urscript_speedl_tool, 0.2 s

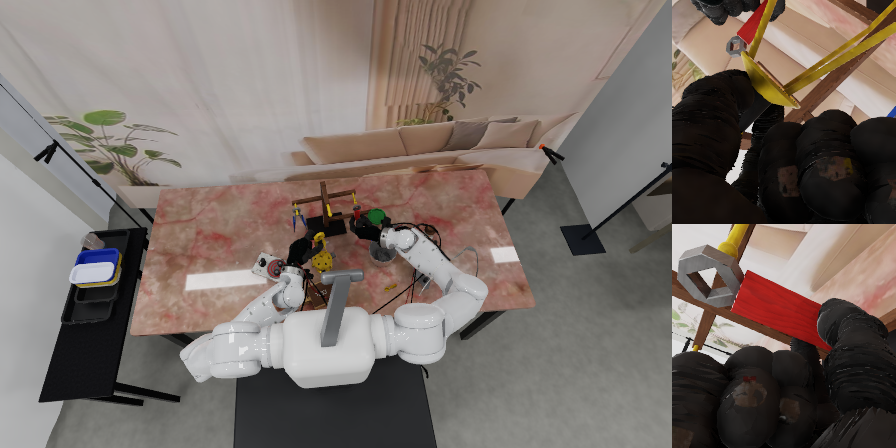R 65 1261 766, -19 41 89, 98 -1 21, 16, tips 17 -129 196, 10 -162 195, 8 -122 129, 21 -120 123, 32 -118 111. L -80 1179 620, 89 5 46, -46 3 89, 14, tips -2 126 186, -5 158 187, -1 122 125, 9 123 120, 18 125 101. Camera 1426, -1 86 51, 100 2 0

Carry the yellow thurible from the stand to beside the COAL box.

speedl(in_tool([0.000, 0.000, 0.000, 0.00, 0.00, 0.00]), a=5) # right
rq_move(255) # right
set_thumb([0.000, 0.000, 0.000]) # right
set_index([0.000, 0.000, 0.000]) # right
set_middle([0.000, 0.000, 0.000]) # right
set_ring([0.000, 0.000, 0.000]) # right
set_little([0.000, 0.000, 0.000]) # right
speedl(in_tool([0.019, -0.004, 0.003, 0.00, 0.00, 0.00]), a=5) # left
rq_move(255) # left
set_thumb([0.000, 0.000, 0.000]) # left
set_index([0.000, 0.000, 0.000]) # left
set_middle([0.000, 0.000, 0.000]) # left
set_ring([0.000, 0.000, 0.000]) # left
set_little([0.000, 0.000, 0.000]) # left
